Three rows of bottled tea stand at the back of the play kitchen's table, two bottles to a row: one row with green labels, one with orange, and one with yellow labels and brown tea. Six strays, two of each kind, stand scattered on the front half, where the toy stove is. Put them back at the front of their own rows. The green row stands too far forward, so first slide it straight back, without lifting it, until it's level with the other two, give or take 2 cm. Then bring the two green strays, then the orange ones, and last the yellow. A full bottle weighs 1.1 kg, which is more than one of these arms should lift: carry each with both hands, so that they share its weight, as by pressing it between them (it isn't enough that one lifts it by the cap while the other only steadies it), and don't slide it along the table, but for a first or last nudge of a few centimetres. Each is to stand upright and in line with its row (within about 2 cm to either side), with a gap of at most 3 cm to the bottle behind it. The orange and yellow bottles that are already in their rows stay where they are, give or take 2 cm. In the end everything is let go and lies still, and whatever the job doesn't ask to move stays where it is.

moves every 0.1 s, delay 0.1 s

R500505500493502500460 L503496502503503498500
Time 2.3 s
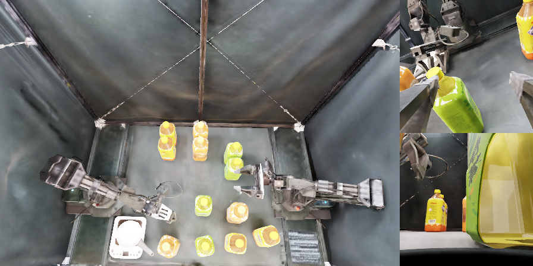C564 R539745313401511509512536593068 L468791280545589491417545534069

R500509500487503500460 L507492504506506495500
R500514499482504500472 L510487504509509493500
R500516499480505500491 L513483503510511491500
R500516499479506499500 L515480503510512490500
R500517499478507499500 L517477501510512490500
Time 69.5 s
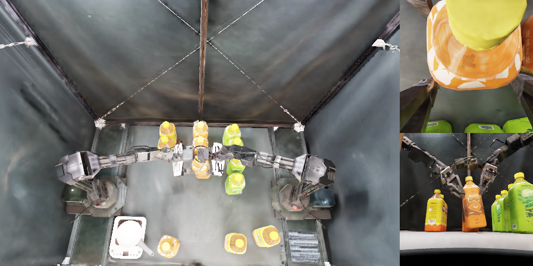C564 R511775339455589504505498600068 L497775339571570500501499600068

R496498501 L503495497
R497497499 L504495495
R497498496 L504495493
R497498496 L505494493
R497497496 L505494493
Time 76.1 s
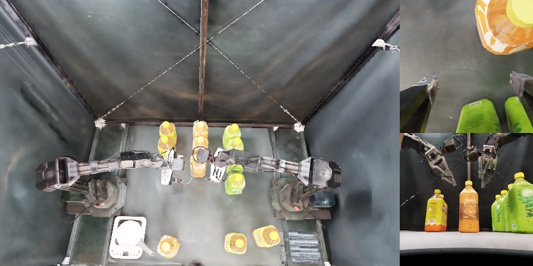C564 R512763325463593501530511595069 L486764323567574494514495599069

R495494456498503494500 L481509464506509508500
R498500467499501494500 L485511476504507507500
R497502468500501495500 L485511477504506507500
R494502466500502495500 L484510477504505507500
R491501459501501495500 L483508468505507507500
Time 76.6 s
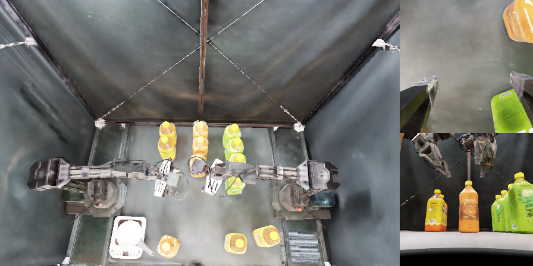C564 R509759312466594501536512593069 L481762310563577492524490597069

R496503468501500495500 L487510478505505506500
R496503469502500496500 L487511479505505506500
R493503468502501497500 L486510478505505505500
R490502460503501498500 L483509470505506505500
R495503469502500498500 L487510480504504505500
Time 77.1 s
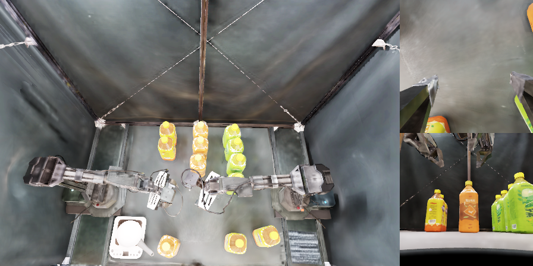C564 R502758296468595503539510591069 L475760295561579490533486593069

R495504470503500498500 L488510481504504504500
R492503469504501499500 L487509480504503504500
R490503462504501500500 L485509471504504503500
R495503470503500499500 L489510481504503503500
R495503471504500500500 L490509482503502503500
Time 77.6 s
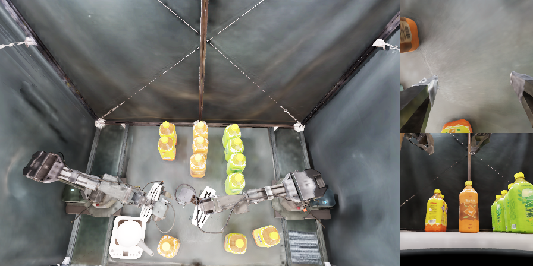C564 R497757282466594506540508591069 L470758283560579487540485590069

R492502469505500502500 L488509481502500503500
R490502461506499503500 L486507473501501502500
R495502470505499501500 L491508482502501502500
R494502471506499502500 L492508483501500502500
R492502470507499504500 L492506481499497502500
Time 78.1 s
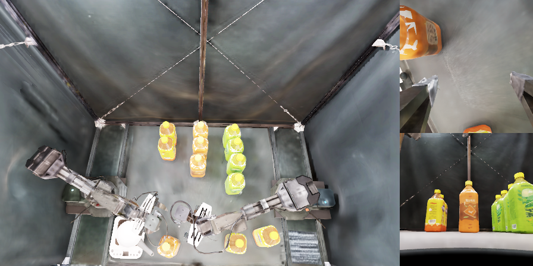C564 R491756269461591512541506591069 L465757273560578485540487591069

R489501464507498505500 L489504473498498501500
R495502471505498503500 L494504482
R495501473505498504500 L496503483499498501500
R494501476506499505500 L497502484498496501500
R494500474506499506500 L496503481498497501500
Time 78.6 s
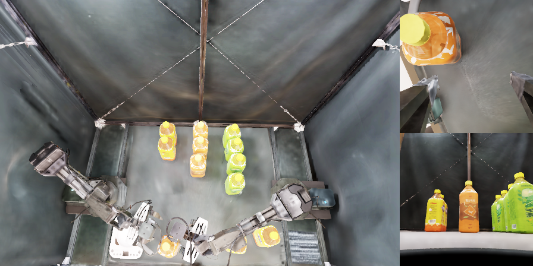C564 R486756258454587516539504592069 L461755264561577481537494593069

R496500475506498505500 L497504484499498501500
R497500481505498504500 L499506489500497501500
R498501486504499503500 L500506492501497501500
R499501489503500502500 L501507493
R500500490503500502500 L502507494502498500500
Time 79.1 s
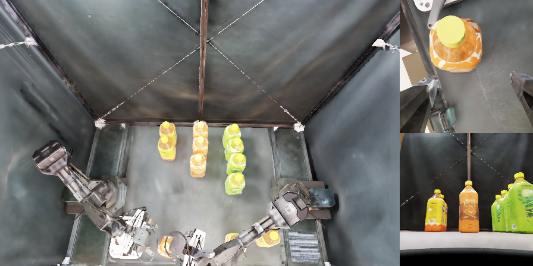C564 R482755249446582520537502593069 L458754256561576478534500594069

R502501490503500502500 L503507496
R502501491503500501500 L503507496502499501500
R501500491503499502500 L503507496502499501500
R502500492503500501500 L503507496502498501500
R503500494 L503507497
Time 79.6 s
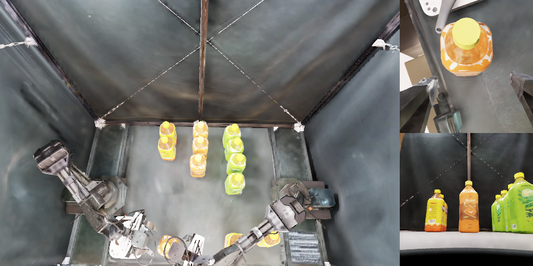C564 R481755246444580521537501593069 L457753254562575477533502594069

R504501497 L504508499503499500500
R505501498 L505509502504499501500
R505500499 L505509503504499501500
R505501500 L505509503504499501500
R505500499 L505509503504499501500
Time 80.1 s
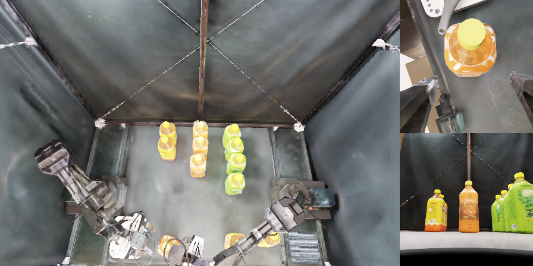C564 R480755245443580521537501593069 L456753253562575477532503595069

R505501499 L504506502503499500500
R504501500 L503504501
R502501500 L502502501
R502501502
R501500502
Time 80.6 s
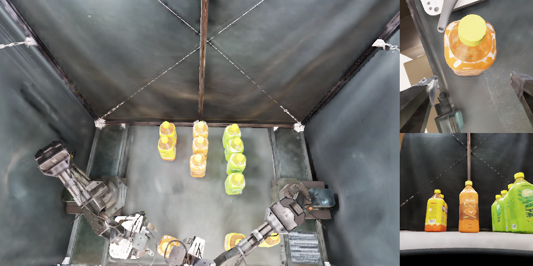C564 R481756244444580522537500593069 L457755253562576479532500595069

hold
R501497500
hold
R500498500
R500497500
R500497500
R500497500
hold
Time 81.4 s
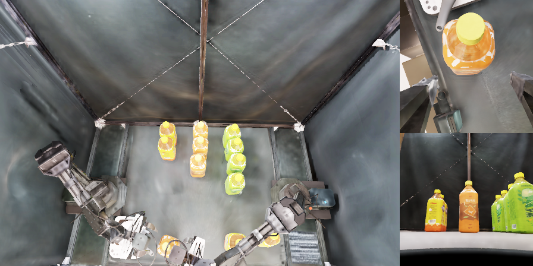C564 R482756244444580523537500593069 L458755253562575479532500595069

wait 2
R500514504 L501515499
R499528509 L502529498
R498525510500499501500 L501528499
R496529509 L502531500
R493533507 L504536500
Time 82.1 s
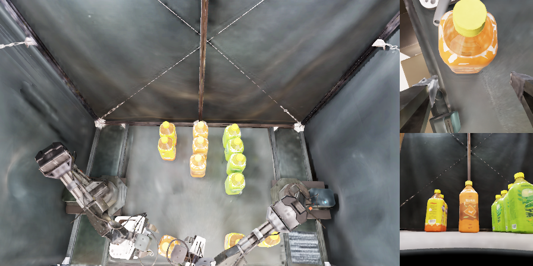C564 R482763245443579521535500594069 L458762252563575479531501595069

R493530506 L504532501
R493535505 L504533501
R493545506 L504537501
R494539506502501498500 L502529502
R495535506502501498500 L501525502
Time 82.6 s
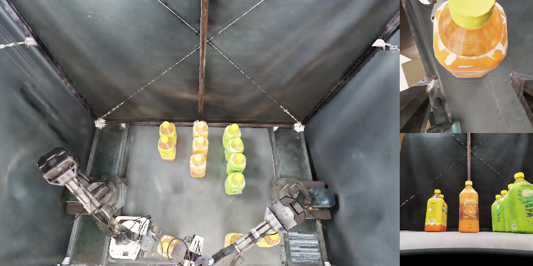C564 R480775246441578520535502594069 L460777251563575479531501595069

R495534506 L502524502
R496531506 L501521503
R497524506 L501514504
R497517506 L500508504
R498515506 L500505504
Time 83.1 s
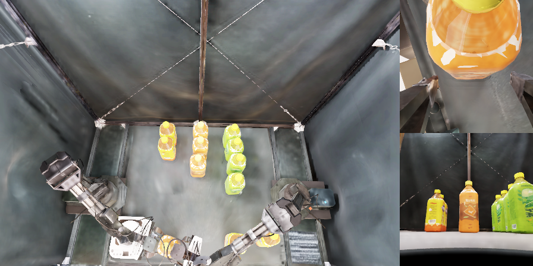C564 R479781245441578521535501594069 L461782251563575479532501595069

R498514506 L500505504
R497511506 L500503504
R496510506 L501501504
R495508506 L502500503
R494502505 L503498503
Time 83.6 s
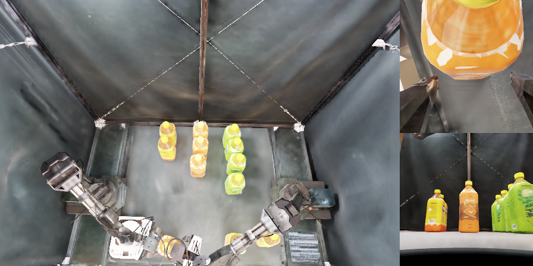C564 R479783246442579522536500593069 L462783251563575479531500595069

R493497502 L505495502
R492496502 L506491500
R492495502 L507489499
R493494502 L507489499
R493494503 L507487499
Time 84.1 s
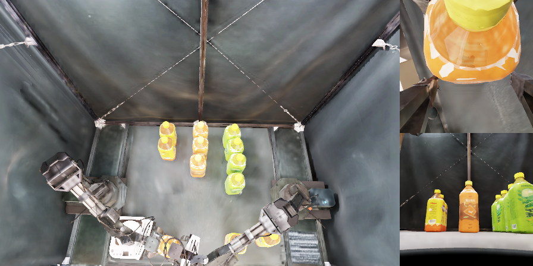C564 R477780247443579522536500593069 L463782251562576480532500595069

R493495504 L507488500
R493496504 L506488499
R494498504 L506488499
R495499504 L506489499
R495500504 L506489499
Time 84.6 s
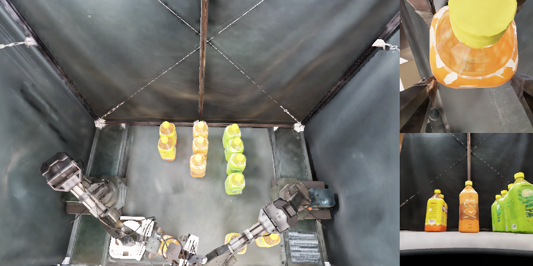C564 R476778247443579522535500593069 L463780251561577480531499595069

R495501504 L506491499
R495500504500501500483 L506490499498500498483
R495501504500501500483 L506490500499500498483
R496501504500500500484 L506490499499500498484
R496501504 L505491500
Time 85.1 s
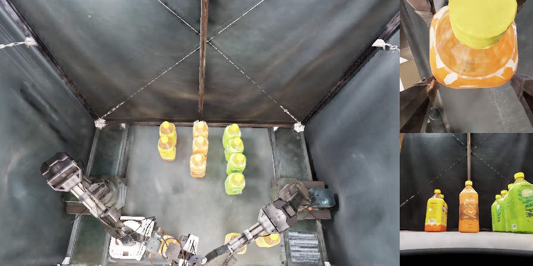C564 R476777247443579522536500593069 L463780251561577480532499595069

R496500503 L505491500
R496501503 L505491499
R497501504 L505491500
R497501503 L505491500
R497501503 L505491499
R497501503 L505491499
R497500503 L505491499
R497500503 L505492499
R497500503 L505491499
R497500503 L506491500
R497500503 L505491499
R497501503 L505491500
R497500503 L505491499
R498497502 L503493499
R498494500 L501495499
R498489500 L501492499
R498487501 L501489499
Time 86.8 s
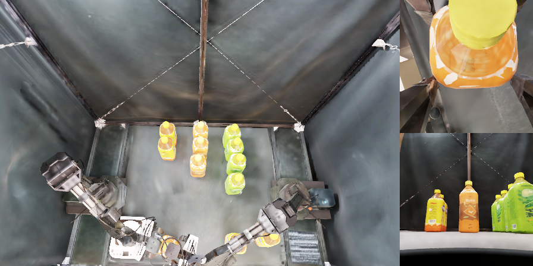C564 R476777246444580522536500593069 L463780251561577480532499595069

R498484501 L501485499
R498482501 L501484499
R498480500 L501483498
R499480500 L501483499
R501480505499498502490 L504482503497498499490
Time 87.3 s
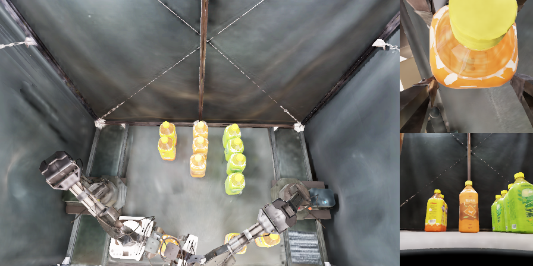C564 R476774247445580522536499593069 L463777251561577481532498595069

R504480511499497502490 L507482509497497498490
R511479523500495502490 L513481520498495498490
R515478533500494502490 L518480529498494498490
R511482524500495502490 L515483521498495498490
R512486526500495502490 L515486522498495497490
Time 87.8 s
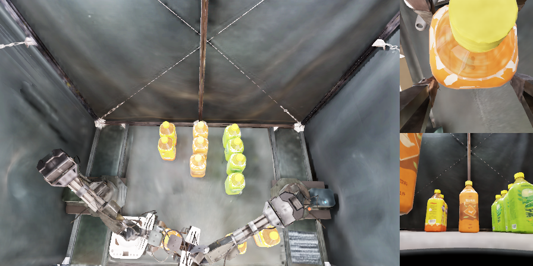C564 R479770256444581519531499595069 L466773259561578484527498596069

R514487530499494502490 L518488527498494497490
R515488531500494502490 L518489528498494498490
R515491533500494502490 L518491530498494498490
R516492534499494503490 L520491531497494497490
R515491532499494503490 L519491529497494497490
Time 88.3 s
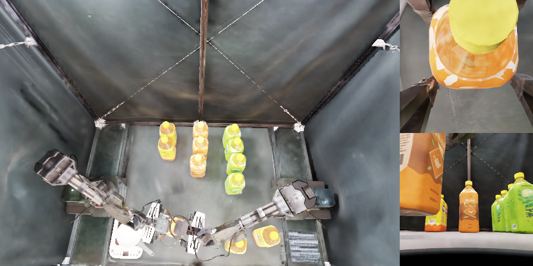C564 R485770269443581514523499597069 L472772271561578490519498598069

R516492533499494503490 L520492530498494497490
R516494535499494502490 L520493531498494497490
R516494532499494502490 L520494529498494497490
R517495531499495502490 L521495528498494497490
R518497531499495502490 L523496527498495497490
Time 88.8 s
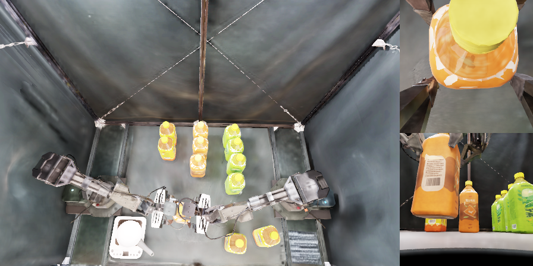C564 R491769283442581510515498599069 L478772285562578495511498599069

R517497528498495502490 L521497525498495497490
R517499529498496502490 L522499527497495497490
R518501530498496502490 L522501527498496498490
R517501527498497502490 L522500524498496498490
R517502526498496502490 L522500524498496497490
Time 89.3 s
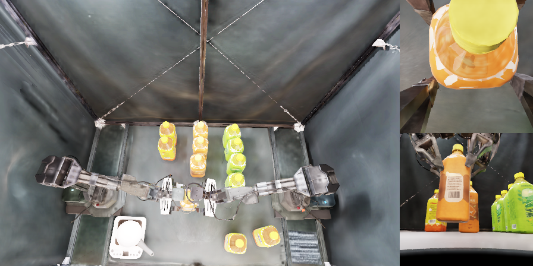C564 R499771299441581506508498600069 L485773299563578500503498600069

R517502525498497502490 L522501523497497497490
R513501519498498503490 L519500516498498497490
R511500515498498503490 L517499513498498497490
R510499511498498502490 L516498509498499497490
R509498510 L515498509498499498490
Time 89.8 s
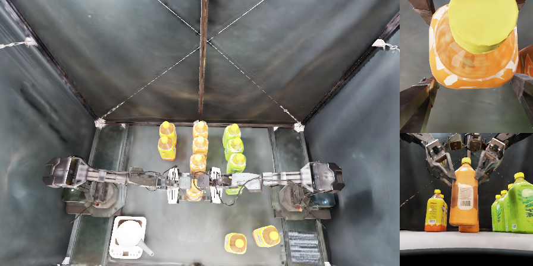C564 R505773311441580503503499600069 L492775311563578502498499600069

R506498505 L511497504
R505497502498499502490 L510497500498500497490
R505498501498499502490 L510497500498500497490
R505498502 L510497501
R504497502 L510497501
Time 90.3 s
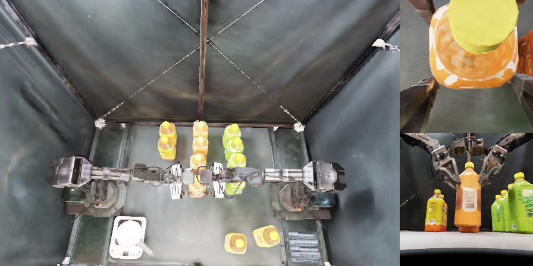C564 R508773316441580502502499600069 L494776315563578503497499600069

R504498501 L510497500
R504498501 L509497500499500498490
R504498501499499502490 L509497500
R502497498 L508497497
R501497496 L506497495
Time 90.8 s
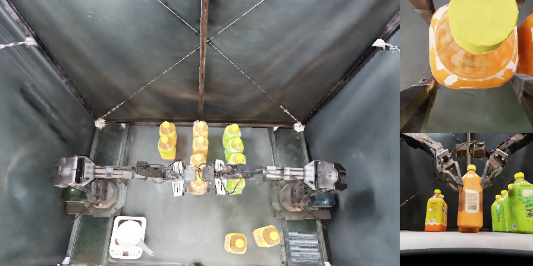C564 R509774319441580502501499600069 L496776318563578504496499600069

R500496494 L505496493
R500496493 L505496492498501498490
R500497494 L505496492
R500497494 L505497493
R499498495 L504497494
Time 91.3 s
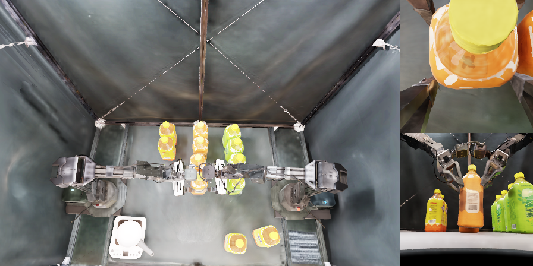C564 R510773318440580501501500600069 L496776318563577503496499600069

R498497495 L504497495
R498498497 L503498496
R498498497 L503498496
R498497498 L503498497
R498497498 L503498497
R498498498 L503498497
R497497498 L502498497
R497497498 L502497497
R497497498 L502497497
R497497498 L502497497
R497497498 L502497497
R497497498 L503498497
R498500500 L503501499
R498502501500500500490 L504504501500500500490
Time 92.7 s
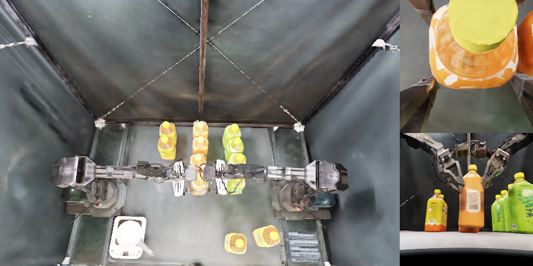C564 R510774318440580501501500600069 L497776317563577502497500600069

R498506501 L504507502
R497508502 L503510502
R496510502 L502512502
R495511501 L501512501
R494509501 L500510501
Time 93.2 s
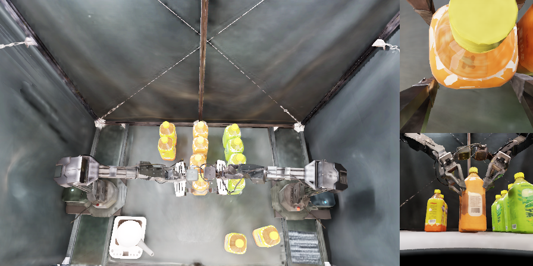C564 R511776318441581500501500600069 L498779318563578502496500600069

R493507500 L499508501
R494504500 L500505501
R494502500 L499504500
R495501500500500501514 L498503500500501499514
R496501500 L497502500
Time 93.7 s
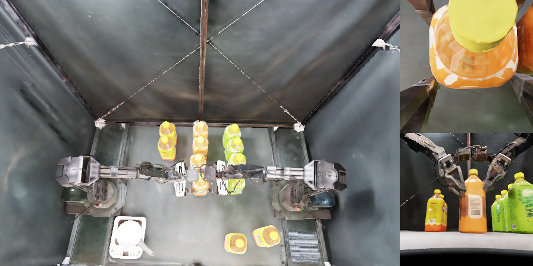C564 R511778318441580500501501600069 L498780318563578502497500600069

R496501500 L497501500
R497500500 L497500499
R498500500 L496500500
R498499500 L496500500
R501500500 L492500499
R505499500 L490499500
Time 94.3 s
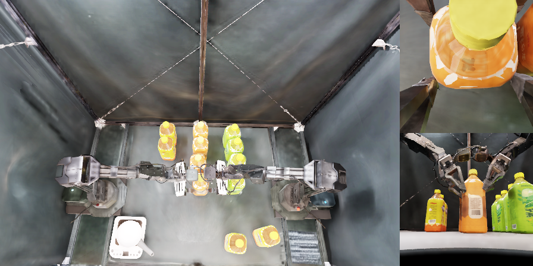C564 R511777318440580500501500600069 L498780318564577501497501600069

R507495500 L487495499
R508492499 L485492500
R509490499 L484489500
R510490499499500496500 L485489499500500504500
R512491493498501495500 L483490493497498506500
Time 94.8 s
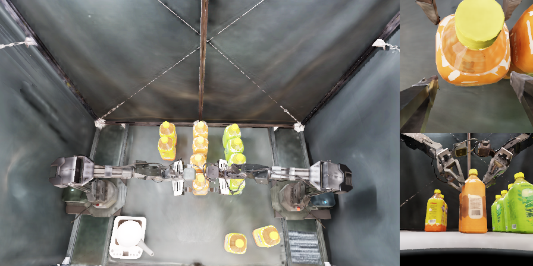C564 R513771318437578501501500600069 L497773318567574502497500600069

R514493487496502494500 L482489488495496506500
R519495476495502492500 L483488478493496507500
R522494468495501490500 L485487471493497507500
R518498473497500491500 L487493477495498507500
R518498473498500491500 L493496476497500506500
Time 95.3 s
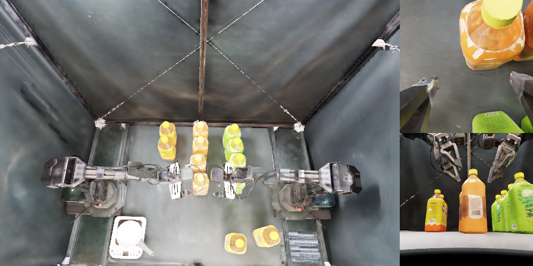C564 R519765310442581498505506600069 L494764310564577499491509599069

R520497472497502491500 L497497474497500506500
R522496466497502491500 L500498470498502506500
R522495465498502491500 L505502469500503506500
R522495466499502492500 L510507469501504506500
R522495466499502492500 L512507469502504506500
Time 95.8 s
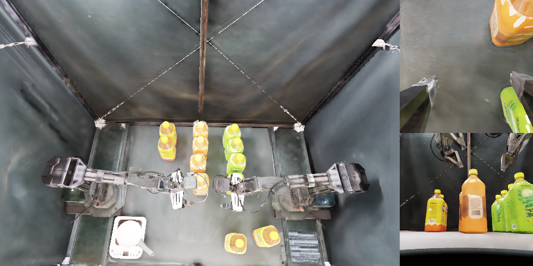C564 R528760295449586496511512599069 L498757296563577494493514599069

R515499479500501494500 L506510481502503505500
R515500480500502494500 L508511481503503504500
R517499476500504494500 L512511479504503504500
R521496467500503493500 L516511472505505503500
R515499478501501494500 L508512480504504504500
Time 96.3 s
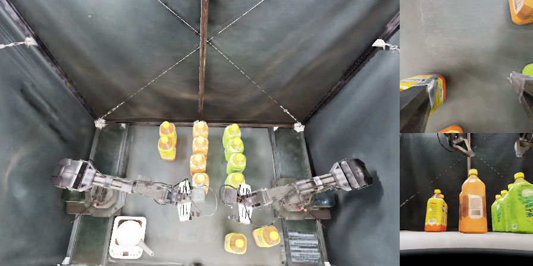C564 R536756282453588494517515597069 L506755285564577492498512599069

R515500480502501495500 L510512481504503503500
R517499478501503496500 L514512479504502502500
R522498469501502496500 L519510473505504501500
R515500479502501496500 L510510481504503502500
R514503481504500496500 L511510482504502501500
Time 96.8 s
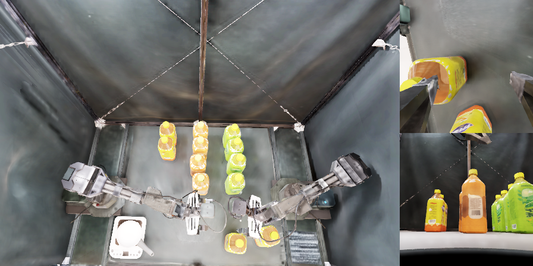C564 R542753271455589493519517597069 L514755274565575491503509600069

R515504478505501497500 L515510480505502500500
R520504470506500497500 L519510475505503500500
R520507471508498497500 L518510473505503499500
R516510476510498498500 L515510477504502499500
R513512482511498498500 L512509483504501499500
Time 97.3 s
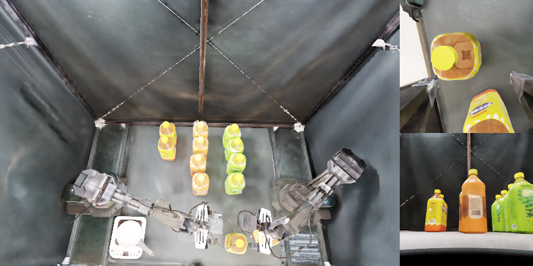C564 R550752259455589495520515597069 L523754263569572491508505600069

R510512485510498499500 L510510487504501500500
R507510490509499499500 L507509491504501500500
R505510493508499499500 L505509494503500501500
R503509495508500499500 L503510495503500501500
R503509496508500500500 L501510497503500501500
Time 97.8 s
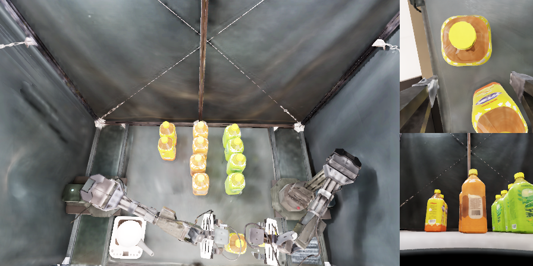C564 R555753253455589500516508598069 L529754256572569491510503599069

R503509496507500500500 L501509497503500501500
R503509496507499500500 L501510498503500502500
R502509496507499500500 L501509498503500502500
R502509498507500499500 L499510499503500502500
R500508500506501499500 L497510501503499502500
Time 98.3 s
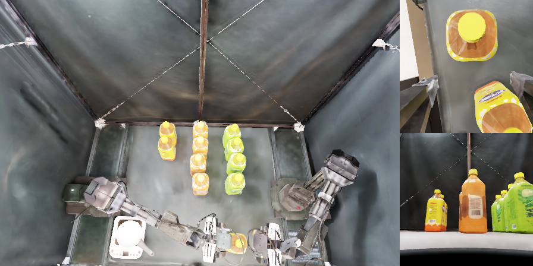C564 R557754249454589502514505599069 L532754253574567490511502599069

R499507502506501499500 L496510503502499503500
R499507502505501499500 L496509504502499503500
R499507502505501499500 L496509505502499503500
R498507502505501499500 L495510505503499503500
R499504502504501500500 L496510505503499503500
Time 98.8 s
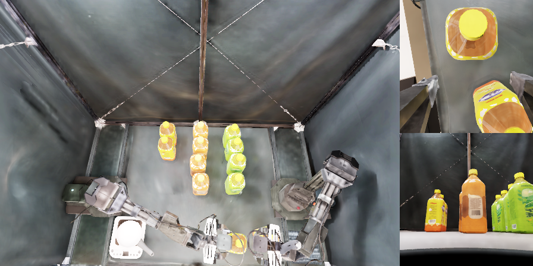C564 R557755250454589505515502599069 L532754252574567491511502599069

R499502502 L496510504502499503500
L496508503
L497506502
L498505502
L499503501
